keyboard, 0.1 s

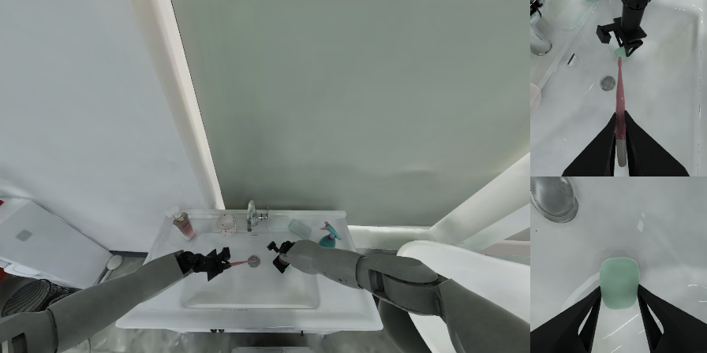R 98 992 336, -6 99 8, 71 -1 71, 53. L -157 840 278, 63 75 21, 32 0 -95, 11. Base. Camera 1039, 1 71 71, 100 -1 0

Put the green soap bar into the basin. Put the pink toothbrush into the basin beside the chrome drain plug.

R> w2 x15 L> d7 f4 s2 l1 x11
